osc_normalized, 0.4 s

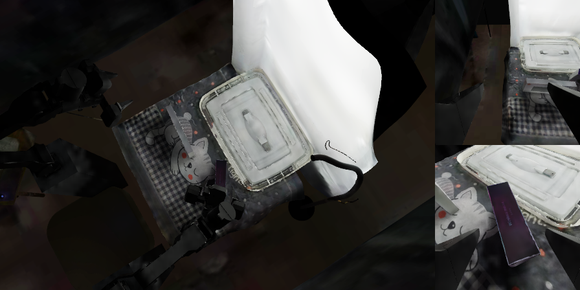R 457 -126 63, 56 48 -68, 63 -77 -3, 86. L 358 245 277, 77 -1 -64, -1 -100 0, 86. Camera 413 -182 1284, 9 14 -99, 85 -52 0

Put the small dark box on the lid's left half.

[0.013, 0.025, -0.075, 0.001, -0.001, 0.004, -0.97, 0.000, 0.000, 0.000, 0.000, 0.000, 0.000, -0.99]
